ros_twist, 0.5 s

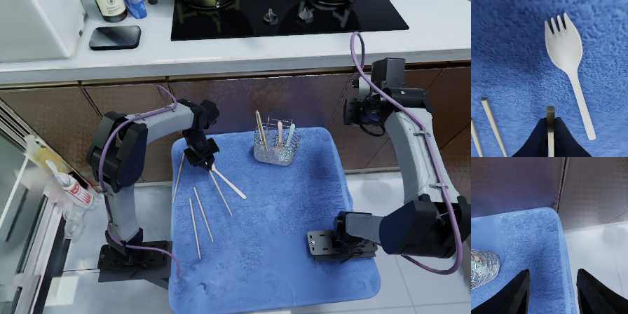R 298 -350 254, 58 -8 -81, -14 -99 0, 35. L 263 86 61, -19 -16 -97, 38 -92 8, 4. Camera -186 10 840, 53 -2 -85, -6 -100 -1

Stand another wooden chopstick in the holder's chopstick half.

right_twist: {linear: {x: 0.000, y: 0.000, z: 0.000}, angular: {x: 0.00, y: 0.00, z: 0.00}}
right_gripper: {position: 0.035}
left_twist: {linear: {x: 0.046, y: -0.110, z: 0.248}, angular: {x: -0.39, y: -0.85, z: -0.54}}
left_gripper: {position: 0.000}
